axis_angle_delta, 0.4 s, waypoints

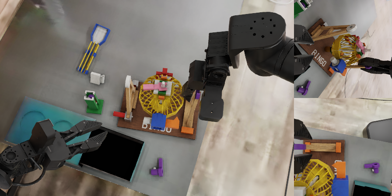R 449 -103 179, -1 0 -100, 15 99 0, 32. L 352 171 183, 46 -68 -57, -83 -55 0, 24. Camera 154 42 1013, 33 0 -94, -1 -100 0

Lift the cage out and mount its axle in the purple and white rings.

right position: -0.3 -0.4 7.4; rotation: 0.70 0.23 -0.67 6.0; gripper: 3.2
left position: 0.0 0.0 0.0; rotation: 0.98 -0.14 0.10 0.1; gripper: 2.5
